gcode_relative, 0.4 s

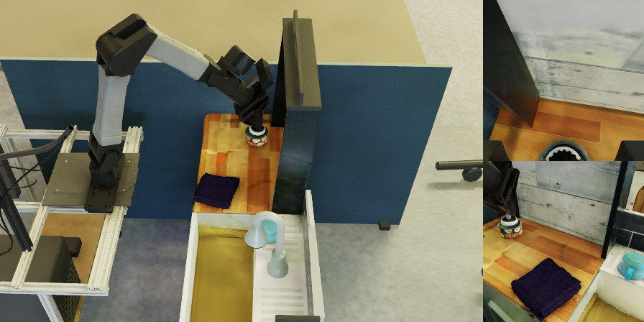R 394 206 164, 70 12 -71, 17 -99 0, 33. Camera 379 -948 1184, -2 70 -71, 100 3 0

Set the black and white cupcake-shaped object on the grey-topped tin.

G91 G1 X-29.9 Y-5.1 Z46.7 A0.3 B-0.2 C0.3 S73.6
